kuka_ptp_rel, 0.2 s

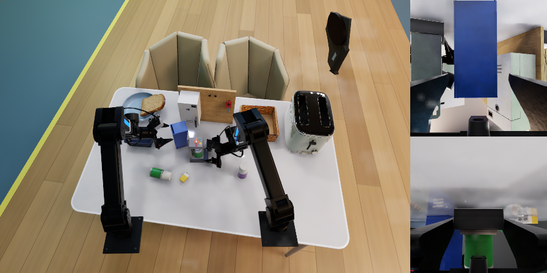R joints 17 154 75 18 -52 -59, 382 -30 20, 6 82 -57, -100 7 -1, 66. L joints 5 149 82 3 64 62, 467 147 114, 25 -86 -44, 96 27 1, 83. Camera -191 -28 1101, 54 0 -84, -4 -100 -3

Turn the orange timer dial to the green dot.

R: GRIP(25.2)
L: PTP_REL {A1 0.47, A2 -0.42, A3 -0.15, A4 -1.08, A5 0.18, A6 0.93}
L: GRIP(83.7)
